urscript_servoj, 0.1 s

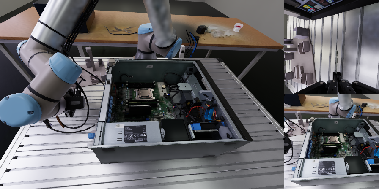R joints 44 -56 95 -99 -120 49, 356 -367 33, -67 -4 -74, 74 5 -67, 3. Camera 732 -108 506, -65 10 -75, 7 100 7
servoj([0.7733, -0.9693, 1.6602, -1.7323, -2.0969, 0.8566])
rq_move(247)

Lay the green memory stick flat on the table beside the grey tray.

servoj([0.7726, -0.9634, 1.6640, -1.7421, -2.0964, 0.8558])
rq_move(255)
